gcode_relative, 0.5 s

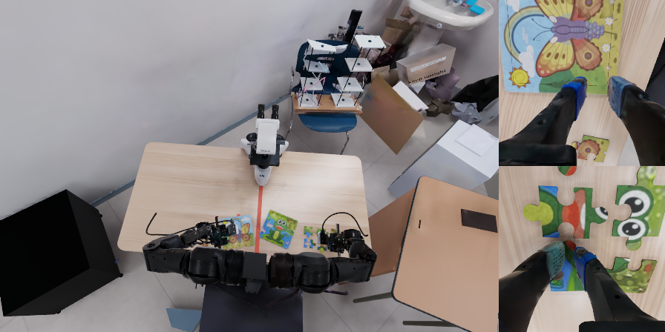R 177 -339 18, 1 20 -98, 100 -3 1, 12. L 167 134 74, 9 -41 -91, -97 -23 1, 19. Camera -101 25 1319, 46 3 -89, 7 -100 1

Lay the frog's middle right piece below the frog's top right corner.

T1 G91 G1 X-0.5 Y-0.2 Z0.0 A-0.2 B-0.3 C0.2 S5.8
T2 G91 G1 X0.0 Y0.0 Z0.0 A0.0 B0.0 C0.0 S20.0
